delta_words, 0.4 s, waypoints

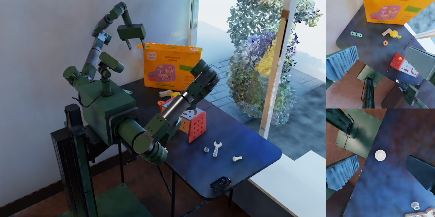R 21 1208 1428, -20 97 13, 48 -2 88, 86. L -160 862 1930, 24 95 19, 94 -18 -27, 86. Camera 1287, 0 56 83, 100 0 0

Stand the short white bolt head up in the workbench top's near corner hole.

R left 12 down 12 away 1 tipnear 1 ccw 1 tipleft 2 L right 0 tipaway 0
